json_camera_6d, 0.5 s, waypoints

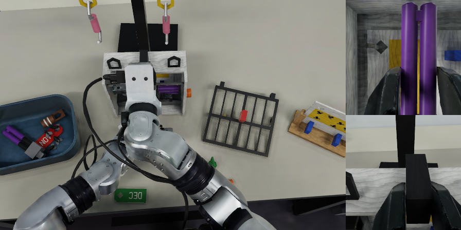R -57 -97 621, -3 -80 60, 100 -3 2, 16. L -40 -51 693, 43 -82 38, -3 41 91, 26. Camera 709, 0 -41 -91
{"right": {"position": [-0.057, -0.097, 0.621], "rotation": [-0.004, -0.601, -0.800, 0.999, -0.030, 0.017], "gripper": 0.016}, "left": {"position": [-0.040, -0.051, 0.693], "rotation": [0.901, 0.404, -0.157, -0.027, 0.413, 0.910], "gripper": 0.026}}

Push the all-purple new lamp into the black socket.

{"right": {"position": [-0.057, -0.097, 0.621], "rotation": [-0.005, -0.602, -0.799, 0.999, -0.031, 0.016], "gripper": 0.000}, "left": {"position": [-0.044, -0.076, 0.703], "rotation": [0.887, 0.429, -0.168, -0.026, 0.410, 0.912], "gripper": 0.012}}
